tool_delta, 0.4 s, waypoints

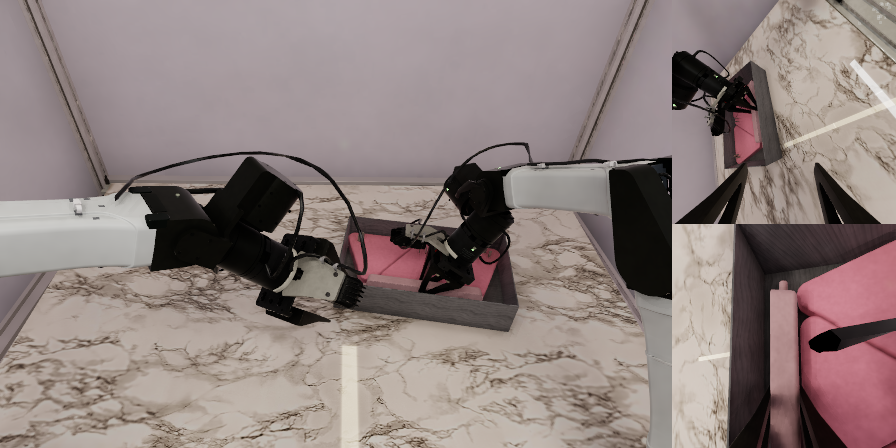R 164 588 536, -52 85 -8, 17 19 97, 25. L -3 463 408, 68 71 19, -35 54 -77, 66. Camera 632, 1 64 77, 100 -1 0

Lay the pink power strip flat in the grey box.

R506498493498501500475 L500500500500500500501
